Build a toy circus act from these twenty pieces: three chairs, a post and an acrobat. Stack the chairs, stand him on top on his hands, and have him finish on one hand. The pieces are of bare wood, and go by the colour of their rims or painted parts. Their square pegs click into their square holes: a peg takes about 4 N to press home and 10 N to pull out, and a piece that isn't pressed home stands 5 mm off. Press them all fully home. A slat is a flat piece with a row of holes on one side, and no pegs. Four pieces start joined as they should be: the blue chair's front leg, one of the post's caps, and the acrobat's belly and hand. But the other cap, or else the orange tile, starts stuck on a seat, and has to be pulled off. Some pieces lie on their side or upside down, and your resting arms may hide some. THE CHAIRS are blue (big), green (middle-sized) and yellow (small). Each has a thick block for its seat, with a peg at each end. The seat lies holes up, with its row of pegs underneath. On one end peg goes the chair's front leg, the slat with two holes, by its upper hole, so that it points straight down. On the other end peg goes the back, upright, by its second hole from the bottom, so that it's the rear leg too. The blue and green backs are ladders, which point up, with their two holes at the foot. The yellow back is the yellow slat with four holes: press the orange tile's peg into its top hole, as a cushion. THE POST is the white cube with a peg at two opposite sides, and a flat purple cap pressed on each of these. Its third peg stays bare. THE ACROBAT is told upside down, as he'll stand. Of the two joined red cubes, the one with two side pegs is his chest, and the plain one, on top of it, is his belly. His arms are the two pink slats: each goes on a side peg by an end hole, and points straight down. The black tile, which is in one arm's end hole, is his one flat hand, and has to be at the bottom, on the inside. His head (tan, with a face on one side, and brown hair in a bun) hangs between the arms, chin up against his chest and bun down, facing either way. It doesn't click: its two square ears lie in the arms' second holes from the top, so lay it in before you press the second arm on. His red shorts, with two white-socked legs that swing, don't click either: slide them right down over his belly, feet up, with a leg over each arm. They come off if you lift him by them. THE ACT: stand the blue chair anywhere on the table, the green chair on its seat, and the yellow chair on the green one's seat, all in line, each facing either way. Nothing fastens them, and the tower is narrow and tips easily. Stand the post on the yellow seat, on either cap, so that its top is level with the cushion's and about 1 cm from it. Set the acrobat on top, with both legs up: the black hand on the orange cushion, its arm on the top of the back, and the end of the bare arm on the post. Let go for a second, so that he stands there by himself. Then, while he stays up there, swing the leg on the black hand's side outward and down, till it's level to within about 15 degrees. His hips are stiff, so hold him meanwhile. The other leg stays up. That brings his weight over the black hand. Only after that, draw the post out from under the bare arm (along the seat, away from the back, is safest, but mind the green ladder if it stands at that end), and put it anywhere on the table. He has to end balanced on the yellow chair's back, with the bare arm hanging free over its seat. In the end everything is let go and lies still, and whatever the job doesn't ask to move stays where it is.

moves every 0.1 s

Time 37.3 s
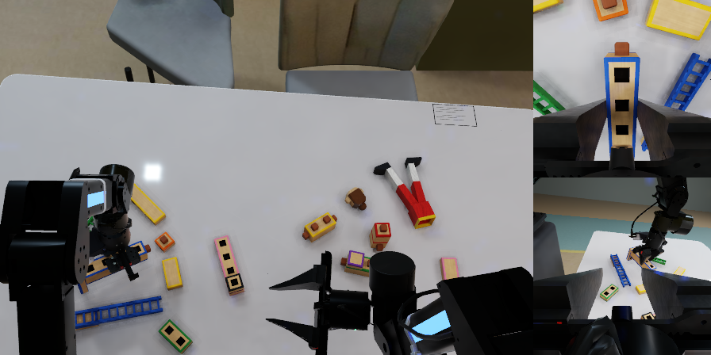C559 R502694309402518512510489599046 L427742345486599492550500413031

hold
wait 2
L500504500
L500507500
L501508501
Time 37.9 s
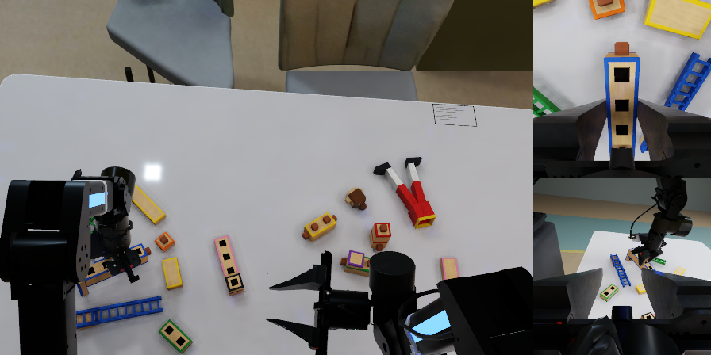C559 R502694309402518512510489599046 L427744344486599490550499413031

L501506504
L501506505
L501507504502499499490
L501505503
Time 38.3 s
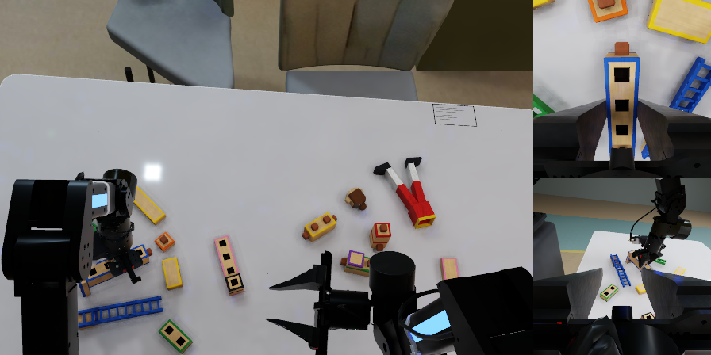C559 R502694309402518512510489599046 L427747344486599491550499413031

L501502503
L501501502
hold
L501500502
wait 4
L501500501500500499518
L501500501500500499518
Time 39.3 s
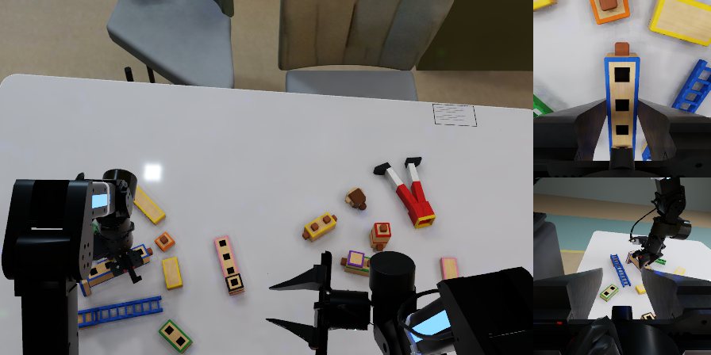C559 R502694309402518512510489599046 L427747345486599492550500414033

L500500500500500500514
hold
hold
hold
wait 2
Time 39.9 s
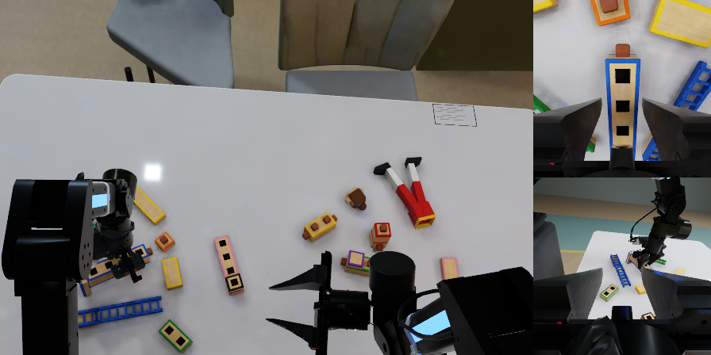C559 R502694309402518512510489599046 L427747345487599492550500414047

hold
hold
hold
L501493500
L501486500
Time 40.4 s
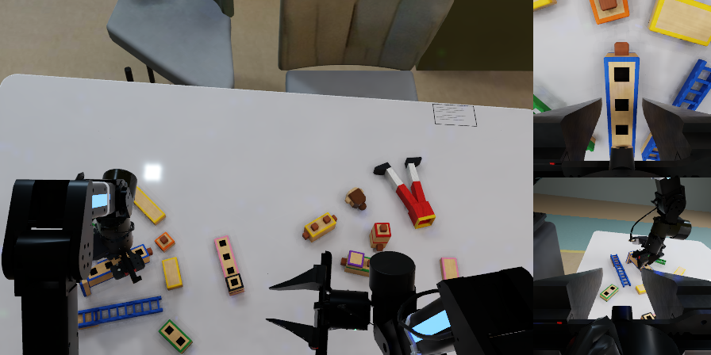C559 R502694309402518512510489599046 L427746345486599491550499414047

L495470493499503497500
L489457488499505493500
L477463475499509487512
L470474465499513483512
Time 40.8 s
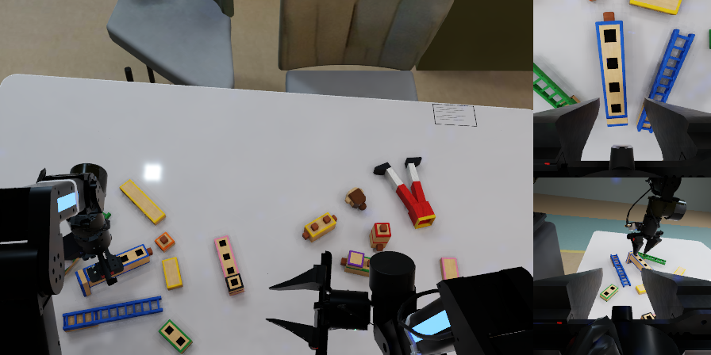C559 R502694309402518512510489599046 L421733337496599491545493411055

L466489460502515481506
L467497462507517481500
L469510466512517483500
L470519471515516485500
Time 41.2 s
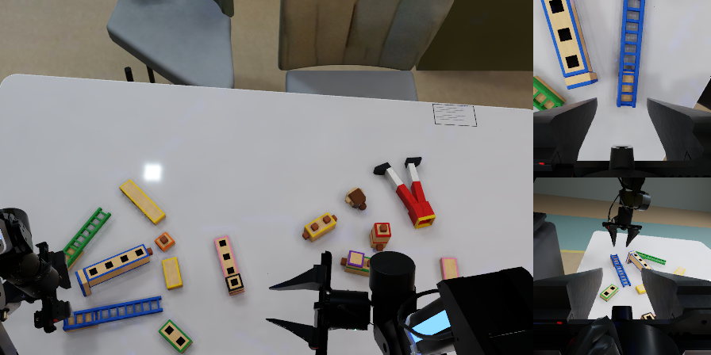C559 R502694309402518512510489599046 L408735319518598496528491405058

L480525485513512490500
L490530495510509495500
L500523504507506497500
L501514506504503499500
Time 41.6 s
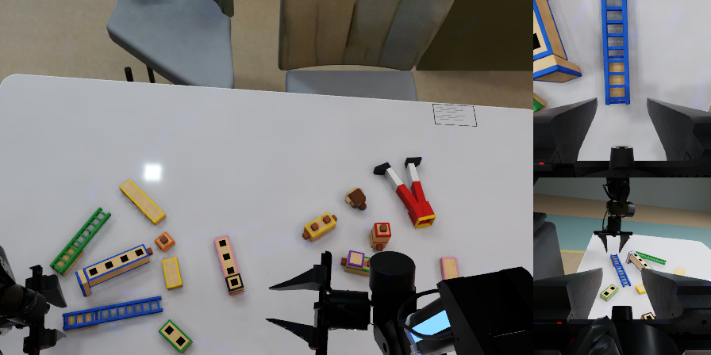C559 R502694309402518512510489599046 L404745314525597502520497402058

L500505506503501500500
L500501506
L500499505
L501499504
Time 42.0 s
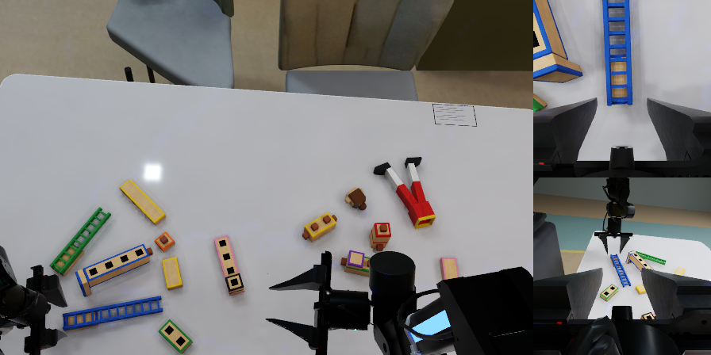C559 R502694309402518512510489599046 L404746315524597503519499402058

L501499504
L501499504
L501499503
L501499502
hold
